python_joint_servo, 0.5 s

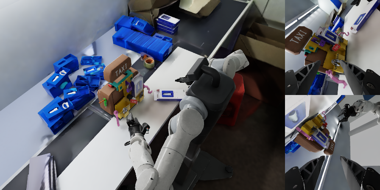R joints 64 22 -119 -78 -73 21 -89, 257 -289 147, 53 79 29, -72 24 65, 42. L joints -24 7 76 -126 14 -14 22, 325 147 166, 66 -72 -22, -50 -20 -84, 52. Camera -124 705 1227, 36 -53 -77, -83 -56 0
right.servo_j([1.122, 0.381, -2.072, -1.359, -1.267, 0.361, -1.560])
right.gripper.move(0.042)
left.servo_j([-0.419, 0.130, 1.329, -2.199, 0.250, -0.244, 0.390])
left.gripper.move(0.052)

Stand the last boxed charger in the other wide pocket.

right.servo_j([0.539, 0.675, -1.848, -1.478, -1.123, 0.239, -1.508])
left.servo_j([-0.189, -0.428, 1.231, -2.081, 0.567, 0.030, 0.785])
